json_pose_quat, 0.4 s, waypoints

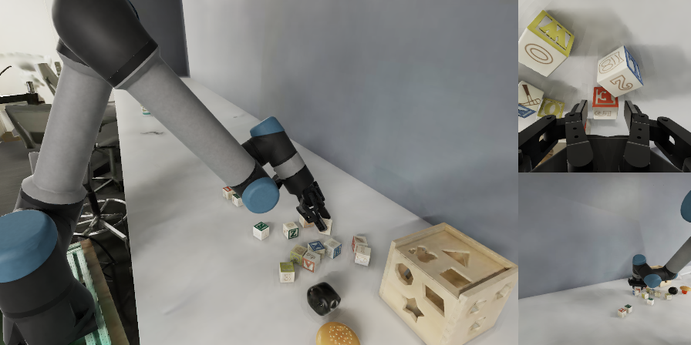R 612 -162 35, 30 -49 -82, 86 52 0, 44. Camera 94 -568 495, 54 71 -45, 80 -61 0
{"arm": {"position": [0.612, -0.162, 0.035], "rotation": [0.263, 0.469, 0.830, -0.146], "gripper": 0.044}}

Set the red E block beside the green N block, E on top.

{"arm": {"position": [0.610, -0.161, 0.031], "rotation": [0.263, 0.466, 0.832, -0.149], "gripper": 0.004}}
